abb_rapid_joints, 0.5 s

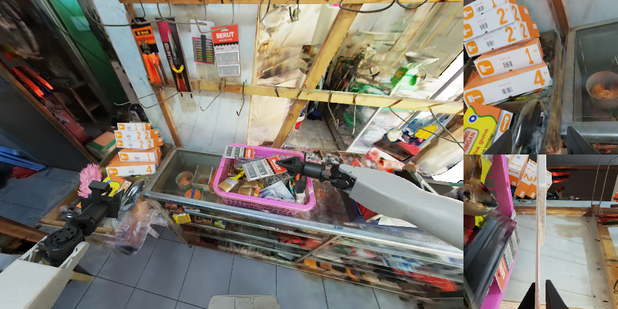R joints -41 -67 63 111 29 23 -6, 545 -118 234, 40 91 -13, 6 12 99, 6. L joints -47 48 31 -126 37 23 -8, 451 502 192, 93 10 -35, -3 -94 -34, 39. Torso joints -41. Base. Head 0 46. Camera 158 61 679, 70 1 -71, 0 -100 -1
T_ROB_R: MoveAbsJ [-40.6,-67.4,63.3,111.0,28.6,23.5,-5.6], vmax, fine, tool0;
T_ROB_R: g_MoveTo 6.1;
T_ROB_L: MoveAbsJ [-47.1,47.6,31.3,-125.9,37.3,22.6,-7.7], vmax, fine, tool0;
T_ROB_L: g_MoveTo 39.4;
Set_torso [-41.5];
Set_base [0.0,0.0,0.0];
Set_head [0.0,45.6];

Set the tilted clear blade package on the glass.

T_ROB_R: MoveAbsJ [-40.3,-61.5,64.1,115.8,30.4,11.6,-2.4], vmax, fine, tool0;
T_ROB_R: g_MoveTo 0.0;
T_ROB_L: MoveAbsJ [-45.6,43.1,29.0,-127.8,23.3,14.8,-0.2], vmax, fine, tool0;
T_ROB_L: g_MoveTo 40.3;
